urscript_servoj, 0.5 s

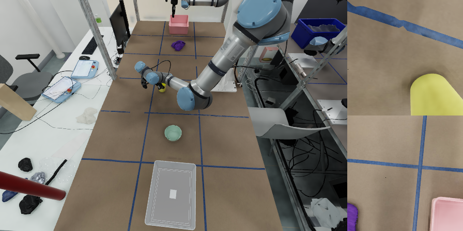R joints 91 -97 98 -81 137 2, 463 -803 230, 10 6 -99, 8 -100 -5, 35. L joints -47 -134 -66 -101 -151 -68, 508 170 70, -44 -25 -86, 33 -94 11, 7. Camera 375 1119 1004, 3 -58 -82, -100 -4 0
servoj([1.5842, -1.7013, 1.7096, -1.4175, 2.3831, 0.0347]) # right
rq_move(155) # right
servoj([-0.8156, -2.3391, -1.1527, -1.7567, -2.6356, -1.1852]) # left
rq_move(234) # left

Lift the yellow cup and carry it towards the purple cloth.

rq_move(152) # right
servoj([-0.8271, -2.3298, -1.2053, -1.6958, -2.6418, -1.1639]) # left
rq_move(255) # left
